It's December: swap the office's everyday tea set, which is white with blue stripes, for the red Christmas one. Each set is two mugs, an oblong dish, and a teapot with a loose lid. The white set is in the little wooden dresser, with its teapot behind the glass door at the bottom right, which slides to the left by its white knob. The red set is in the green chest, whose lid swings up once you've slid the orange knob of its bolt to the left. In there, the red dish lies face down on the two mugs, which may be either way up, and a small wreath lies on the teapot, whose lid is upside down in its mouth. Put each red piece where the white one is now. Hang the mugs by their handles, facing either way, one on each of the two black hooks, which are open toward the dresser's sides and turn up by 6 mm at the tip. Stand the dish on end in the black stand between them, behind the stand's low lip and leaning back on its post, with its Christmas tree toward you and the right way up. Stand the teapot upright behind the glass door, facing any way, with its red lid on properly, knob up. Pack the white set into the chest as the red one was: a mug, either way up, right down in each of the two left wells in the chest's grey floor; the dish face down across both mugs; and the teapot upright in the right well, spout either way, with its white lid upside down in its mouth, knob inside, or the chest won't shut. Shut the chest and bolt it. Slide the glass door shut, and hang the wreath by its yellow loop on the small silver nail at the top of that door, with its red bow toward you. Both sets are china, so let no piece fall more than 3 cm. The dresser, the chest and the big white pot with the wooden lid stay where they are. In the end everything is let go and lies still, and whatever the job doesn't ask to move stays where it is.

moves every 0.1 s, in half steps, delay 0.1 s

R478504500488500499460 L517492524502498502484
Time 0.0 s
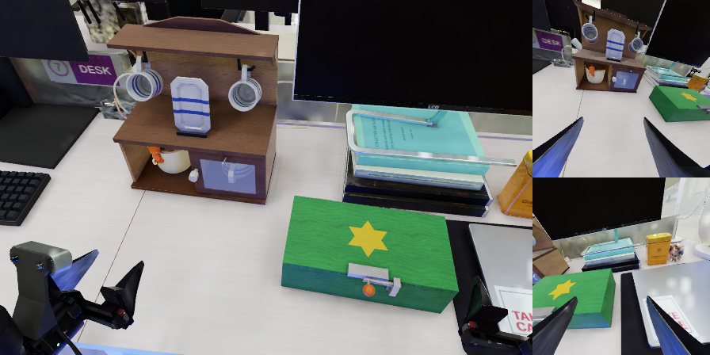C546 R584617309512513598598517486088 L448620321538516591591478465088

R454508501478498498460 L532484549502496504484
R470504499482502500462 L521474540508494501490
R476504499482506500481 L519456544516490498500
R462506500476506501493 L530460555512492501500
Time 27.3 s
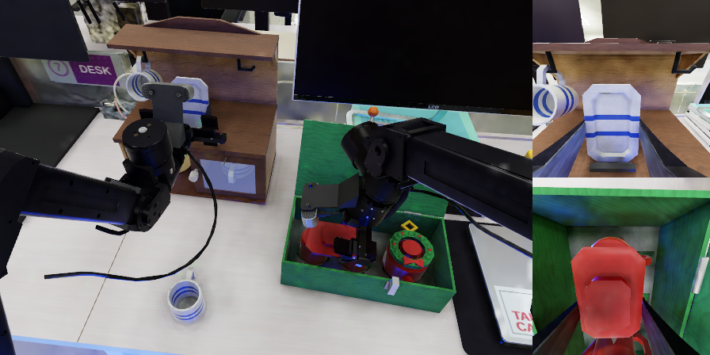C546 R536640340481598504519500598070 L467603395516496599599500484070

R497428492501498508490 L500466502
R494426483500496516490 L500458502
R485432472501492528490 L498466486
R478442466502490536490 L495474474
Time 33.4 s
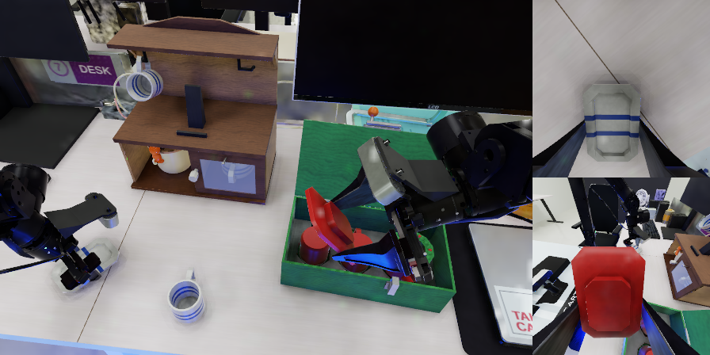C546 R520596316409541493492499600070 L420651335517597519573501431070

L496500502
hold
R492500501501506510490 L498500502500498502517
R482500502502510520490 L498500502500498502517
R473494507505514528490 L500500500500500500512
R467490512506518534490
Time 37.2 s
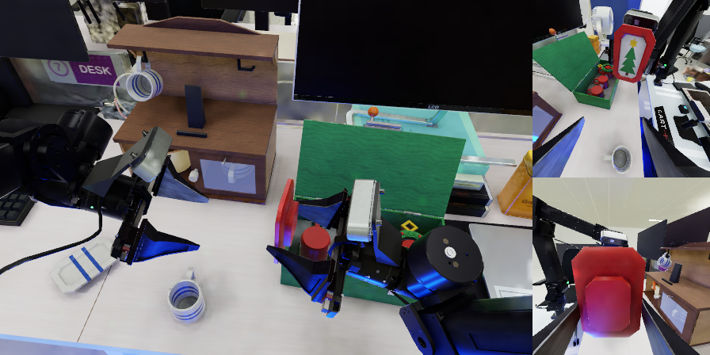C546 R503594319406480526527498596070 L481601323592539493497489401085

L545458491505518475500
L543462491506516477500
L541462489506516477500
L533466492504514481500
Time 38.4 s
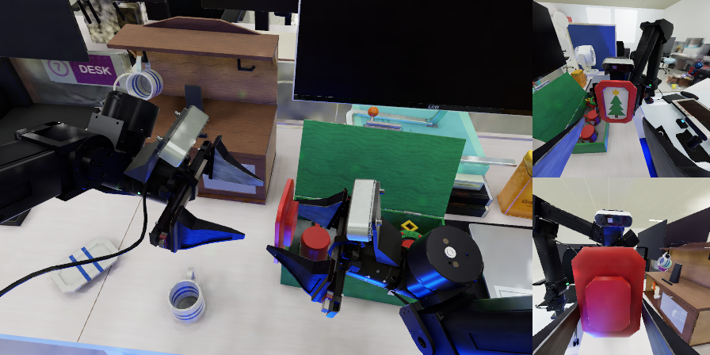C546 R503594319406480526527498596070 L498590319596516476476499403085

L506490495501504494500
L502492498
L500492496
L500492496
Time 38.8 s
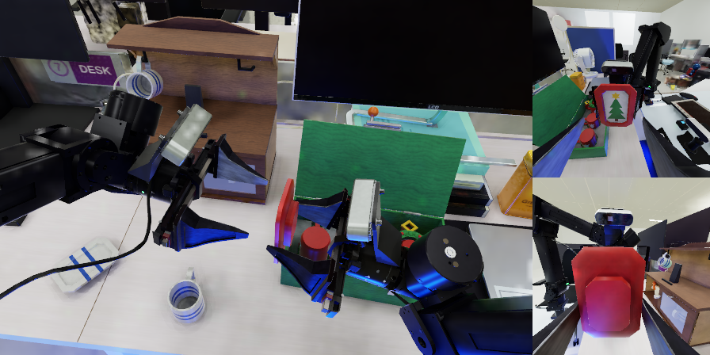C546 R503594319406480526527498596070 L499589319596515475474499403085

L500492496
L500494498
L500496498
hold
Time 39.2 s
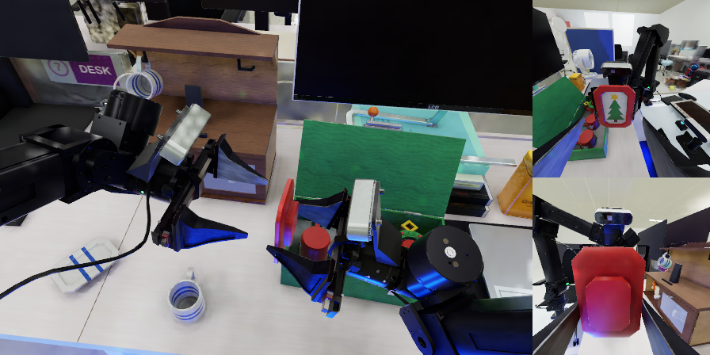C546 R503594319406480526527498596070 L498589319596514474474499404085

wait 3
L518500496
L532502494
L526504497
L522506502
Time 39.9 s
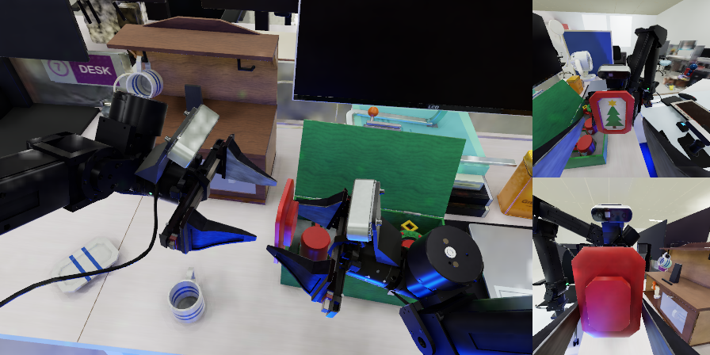C546 R503594319406480526527498596070 L502588317595513472472501404085

L520508500
L522508500
L514506502
L511506505
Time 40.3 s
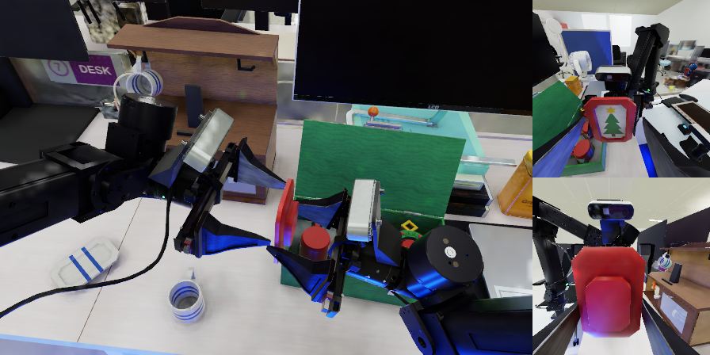C546 R503594319406480526527498596070 L505588316595513472472501404085

L512508503
L516510500
L516510502
L514510502
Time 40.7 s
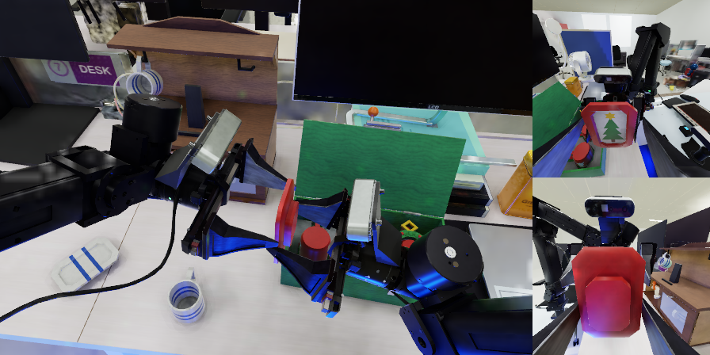C546 R503594319406480526527498596070 L508588316595513472472501404085

L509510505
L505510506
L503510508
L503510508
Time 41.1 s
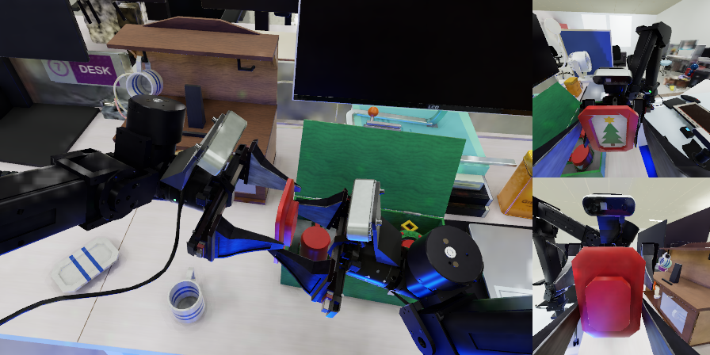C546 R503594319406480526527498596070 L509588315595513472472501404085

L503510506
L503508506
L500506504
L500504502
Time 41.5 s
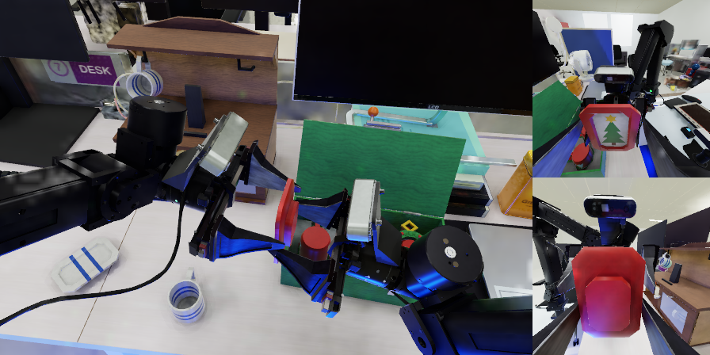C546 R503594319406480526527498596070 L509589316595513473473501404085

hold
L500502502500500502475
L500500500500500502475
L500500500500500500485
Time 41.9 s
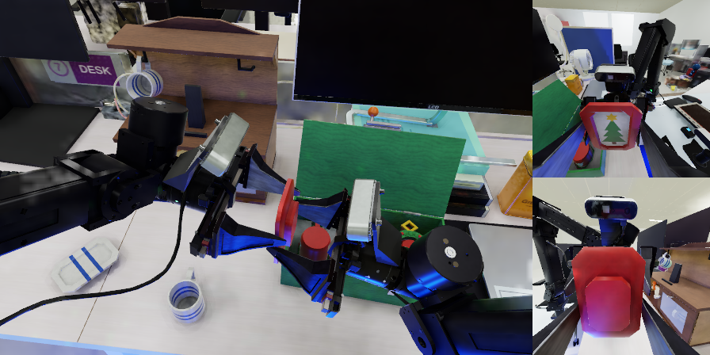C546 R503594319406480527527498596070 L509590316595514473473500404073

L500498500500500500491
L500498500500500500491
L500498500500500500491
hold
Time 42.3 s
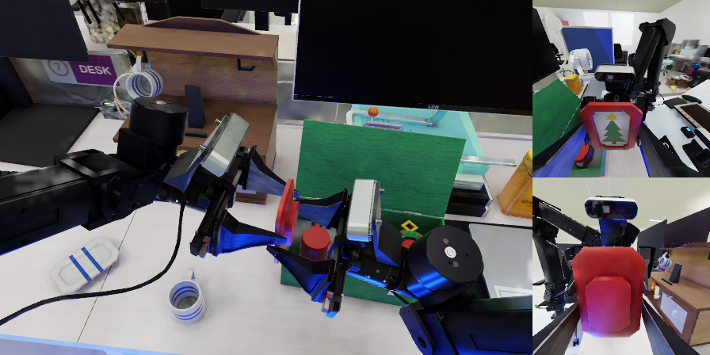C546 R503594319406480527527498596070 L509590316595514473473500404070

hold
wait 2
R500500500500500500517
R500500500500500500517
R500500500500500498511
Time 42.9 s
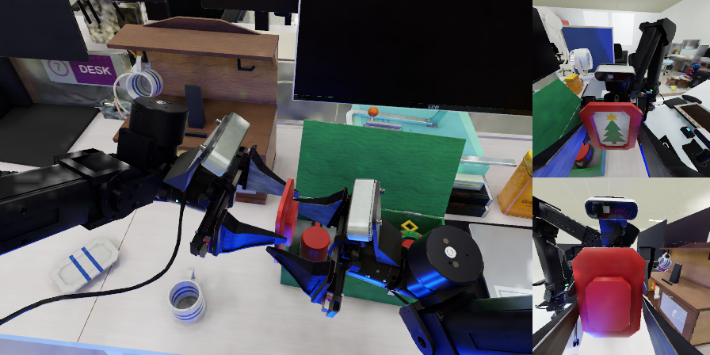C546 R503594319406479526527498596079 L509590316595514474473500404070

hold
hold
hold
hold
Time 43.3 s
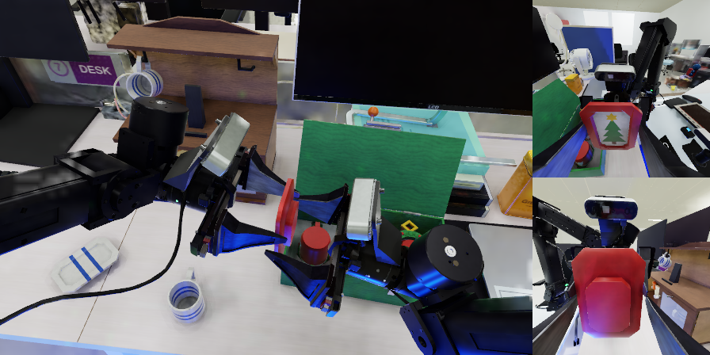C546 R503594319406480527527499596085 L509590316595514474474500404070

hold
R519506494
R537510488
R553516486496502496479 L479496506
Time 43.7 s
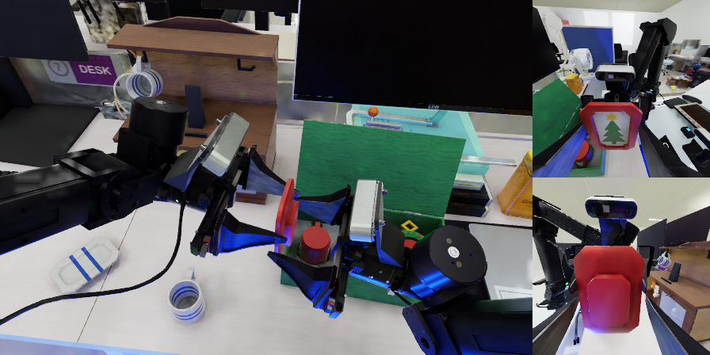C546 R506595318406481527528498596085 L509590316595514474474500404070

R559520487493502491479 L457494513
R538528502484506480488 L450498524500490502490
R516536516477510472500 L457502529498482502490
R505544526472514467500 L464506542496472504490
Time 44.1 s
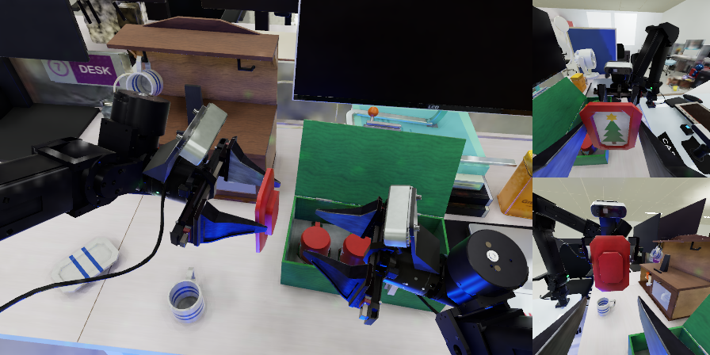C546 R515597318406489532532501595065 L502588320596514478477500403070

R508546531472516465500 L468510554494462505490
R507546529472516463500 L470510560496458504490
R507546525472516463500 L471508562496456504490
R507544523474514465500 L469508562496456504490
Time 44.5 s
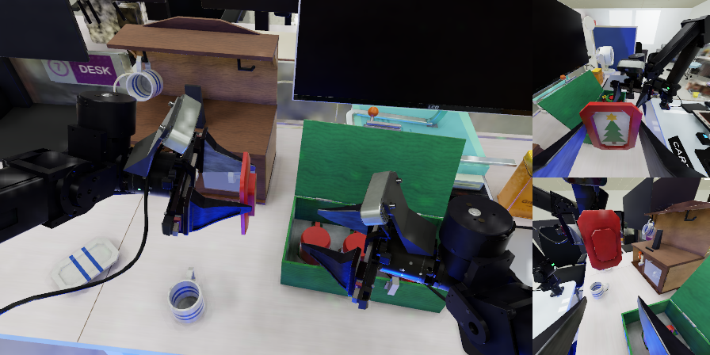C546 R516604324410515541543508590064 L496589329599516499499498400070

R509544523474514465500 L469508562494454505490
R509542523474514465500 L469508562494454505490
R509542523472514465500 L467508564496454504490
R508542521472514465500 L465510564496454504490
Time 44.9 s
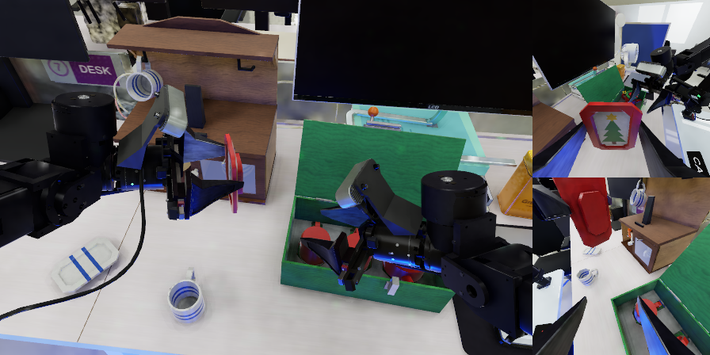C546 R518610329421540545554511584064 L491590339595520525526496404070

R508540521474514467500 L465508564496454504490
R508540521474514467500 L465508562496454504490
R510538521474514467500 L463508562496454504490
R510538519474514465500 L461506563496454504490
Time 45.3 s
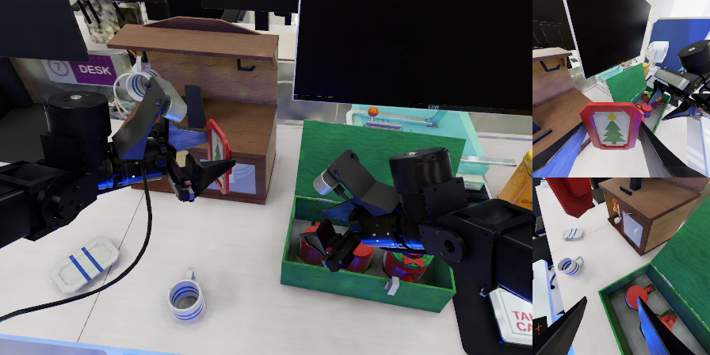C546 R519617335436563544564511576064 L486592350584524549551495414070

R510538519472516465500 L463506562496454504490
R510538519472516467500 L463506564498454504490
R512536519472516467500 L463506564498454504490
R512536517472516467500 L461504565498454504490
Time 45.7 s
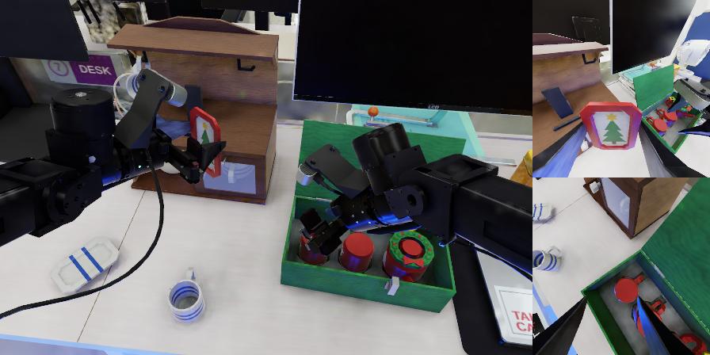C546 R521623340456581538572507569064 L479594361567528569573496431070

R512536515472516467500 L461502563498454504490
R509532513475516471500 L460502561498454504490
R509528509479514474500 L462504557498456504490
R506516501486508485500 L472504539498468502490
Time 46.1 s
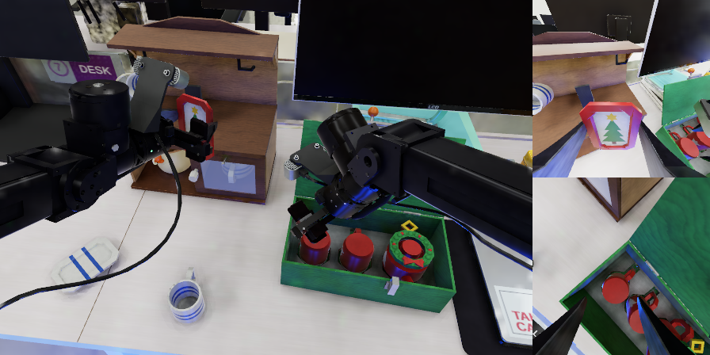C546 R523628344477593529579501561064 L474594372546531583588498453070

R504510496493504493500 L473506533498472502490
R501504494 L475504531498474502490
R500502496 L475504531498474502490
R498502496 L479504527498478502490
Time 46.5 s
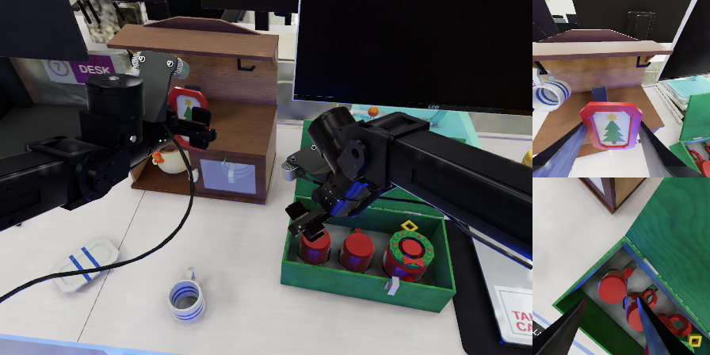C546 R524630344482595526580499559064 L470595378531533589594498467070

R498502496 L480502522498480502490
L482502518500482502490
L484502518500484502490
L484502518500486502490
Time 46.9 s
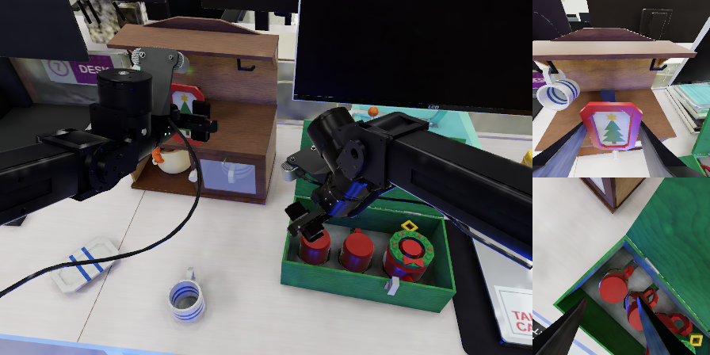C546 R524630344482595525581500559064 L468596382522534591597499476070

L484500518500484502490
L485502512500486502490
L489502507500490502490
L492500505
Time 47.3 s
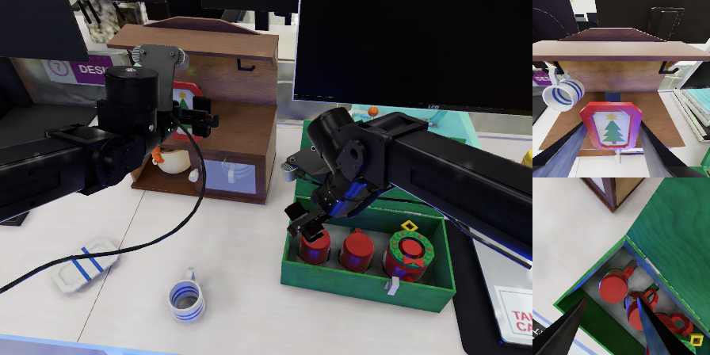C546 R524630344482595525581500559064 L467596384517534592598500482070

L492500503
L492500503
L492500503
L494502501
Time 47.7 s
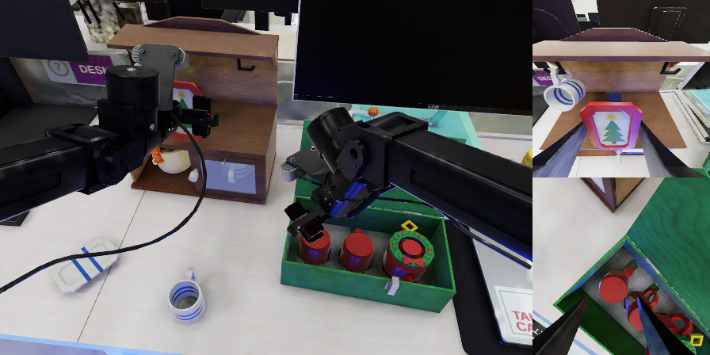C546 R524630344482595525581500559064 L466596384516534593599500483070

L496500500
hold
hold
hold
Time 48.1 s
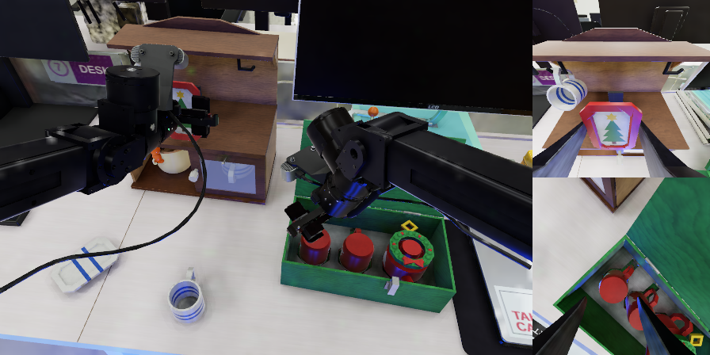C546 R524630344482595525581500559064 L466596385514534593599500484070

R500518500 L504500522
R500536498 L509500543
R498550500 L508500555
R496548502 L508500551
R496530504 L506500532
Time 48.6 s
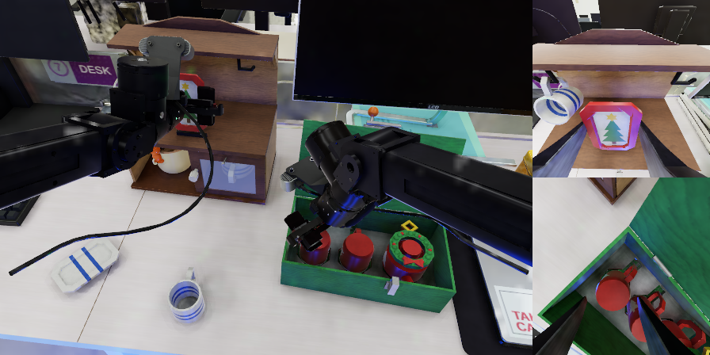C546 R524636343482595524581500559064 L467596393514534593599500486070

R498526502 L503500512
R500528502
R500530502
R500520502
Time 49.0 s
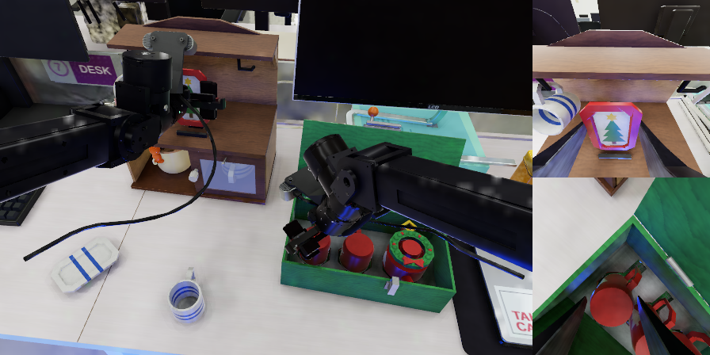C546 R523642343482595525581500559064 L467596395514534593599500485070

R500508502 L502508500
L502512498
L502516498
L502518500
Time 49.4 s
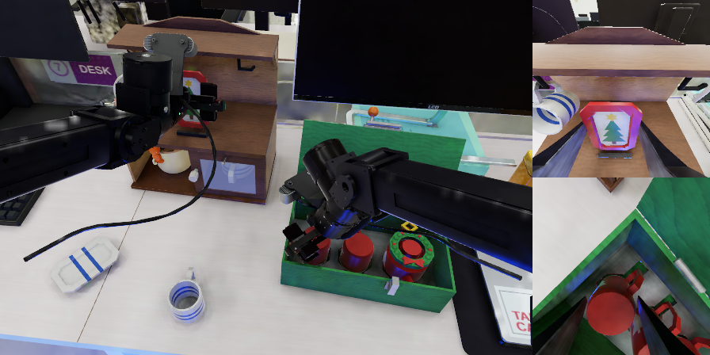C546 R523643344482595525581500559064 L467598395514534593599500485070

L502512500
L502510500
L502508498
L502506498
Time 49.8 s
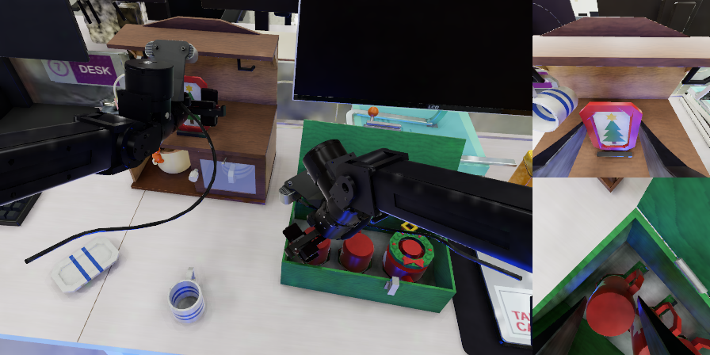C546 R523644344482595525581500559064 L467600395514534593599500485070

hold
hold
hold
R500500500500500500479 L502500500500500498517
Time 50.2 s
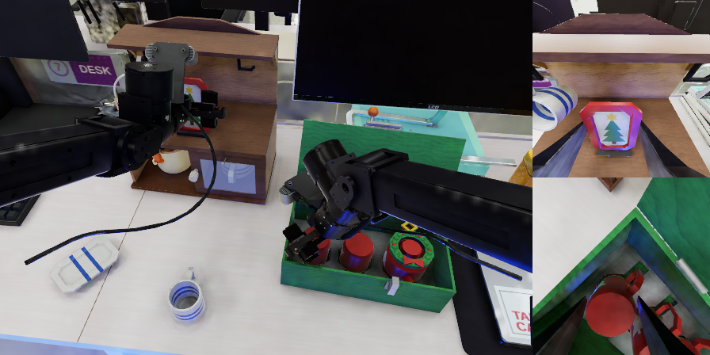C546 R523644344482595525581500559064 L467601395514534593599500485070

R500500500500500500479 L502500500500500498517
R500500500500500500489 L502502500498500500512
R500500500500500500491
R500500500500500500491
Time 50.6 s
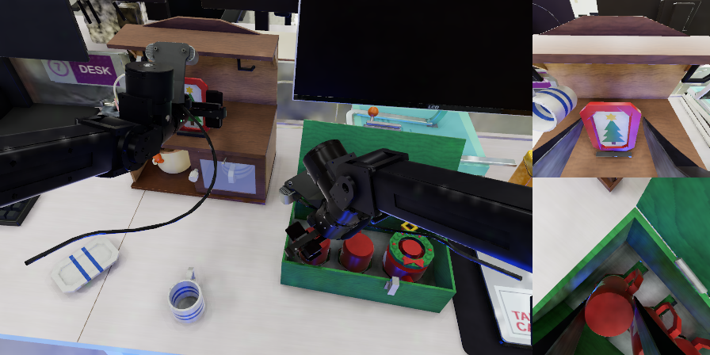C546 R523644344482595525581500559054 L468600395514534593599500485085

R500500500500500500491
hold
hold
hold
